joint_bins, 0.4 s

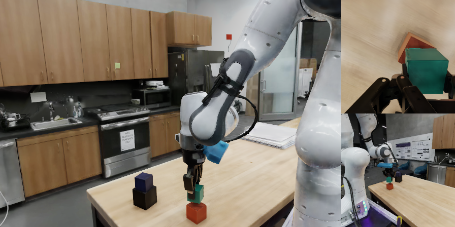R joints 4 -13 6 -166 3 154 -10, 345 55 97, 0 0 -100, -28 96 0, 45. Camera -61 650 521, 63 -75 -20, -77 -64 -3

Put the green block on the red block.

127 136 128 128 127 136 128 14
